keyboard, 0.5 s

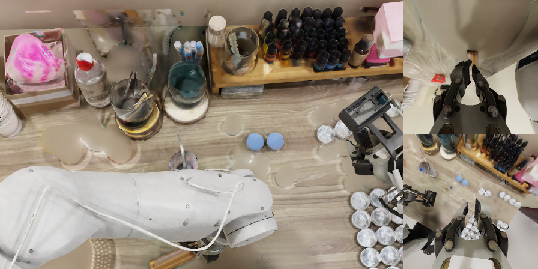R 253 800 247, -38 76 52, 81 0 59, 15. L -14 976 95, -30 95 -12, 37 0 -93, 0. Camera 1032, 0 95 31, 100 0 0

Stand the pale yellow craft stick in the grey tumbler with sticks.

R> x1 L> a4 f29 s3 i2 q2 l5 z46
